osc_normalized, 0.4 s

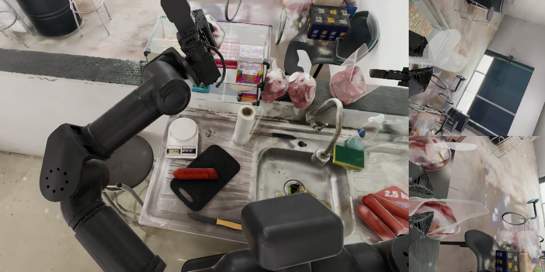R 553 -526 364, 78 12 -61, 0 -98 -20, 28. L 660 90 568, 98 -2 -21, 6 -92 38, 8. Camera 36 147 977, 50 -7 -86, -15 -99 0

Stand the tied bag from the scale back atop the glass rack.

[0.000, 0.000, 0.000, 0.000, 0.000, 0.000, 0.41, 0.498, -0.160, -0.113, 0.000, 0.010, 0.033, 1.00]
